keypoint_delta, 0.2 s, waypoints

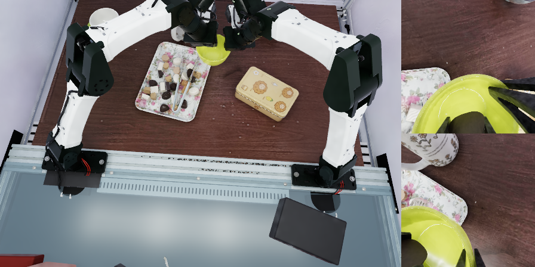R 99 665 561, -35 86 37, 93 26 27, 8. L 42 647 552, 43 86 26, 88 -34 -33, 32. Camera 780, 1 94 34, 100 -1 0

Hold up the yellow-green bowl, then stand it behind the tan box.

R498498503503498508492495504 L504507497495501502505498497
